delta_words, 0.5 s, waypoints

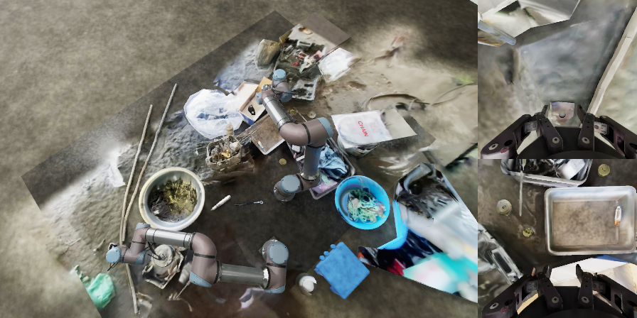R 250 1524 1002, -1 100 2, -79 0 -61, 62. L -698 1668 -11, -12 98 13, -73 0 -69, 67. Camera 1683, 0 94 34, 100 0 0

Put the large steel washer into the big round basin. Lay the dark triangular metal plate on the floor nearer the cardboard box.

R right 170 down 66 away 13 tipnear 4 ccw 6 tipright 3 open 1 L down 4 away 2 tipaway 0 open 1
